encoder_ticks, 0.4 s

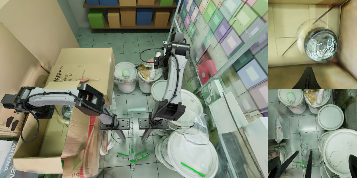R joints -13 78 98 -84 -5 -12, 275 -184 455, 45 -1 -89, 0 -100 1, 98. L joints 88 94 92 -75 7 -4, 34 473 354, 14 23 -96, 99 1 14, 0. Camera -188 13 994, 49 -2 -87, -2 -100 1
1895,2933,3166,1089,1986,1908,98,3045,3114,3095,1194,2130,2000,0

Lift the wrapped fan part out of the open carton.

1895,2933,3166,1089,1986,1908,98,3135,3162,3001,1251,2230,2088,0
